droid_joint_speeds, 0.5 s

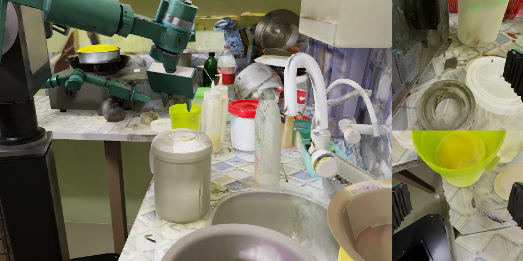R joints -15 93 16 -59 65 62 17, 433 110 179, 20 50 -84, 86 -50 -9, 80. L joints 117 98 -91 -122 26 28 -22, 355 468 120, 93 -1 -38, 0 -100 1, 80. Camera 233 -1014 503, 22 91 -35, 97 -23 0

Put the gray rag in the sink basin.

[-0.15, -0.39, 0.03, 0.60, 0.18, 0.75, 0.76, 0.00, 0.00, 0.00, 0.00, 0.00, 0.00, 0.00, 0.00, 0.00]
